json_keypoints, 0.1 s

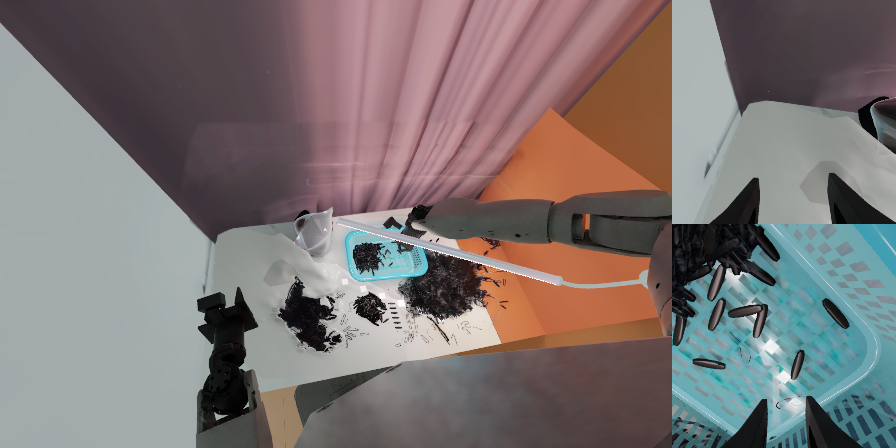R 439 -391 62, 0 8 -100, 43 -90 -7, 22. L 421 192 330, 92 -8 -38, -8 -100 0, 39. Base. Head -26 58. Camera 179 27 914, 47 -22 -85, -42 -91 1
{"right": {"points": [439.0, -400.3, 181.5, 429.6, -372.0, 63.3, 447.7, -409.6, 60.3]}, "left": {"points": [310.6, 201.2, 375.6, 418.9, 162.6, 330.5, 423.8, 221.0, 330.4]}, "base": [0.0, 0.0, 0.000], "head": [-0.454, 1.006]}

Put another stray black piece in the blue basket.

{"right": {"points": [440.2, -414.2, 212.9, 427.7, -378.1, 97.2, 452.8, -411.4, 91.8]}, "left": {"points": [310.5, 201.1, 375.4, 418.9, 161.9, 330.4, 423.9, 221.8, 330.4]}, "base": [-0.3, -0.2, 0.000]}
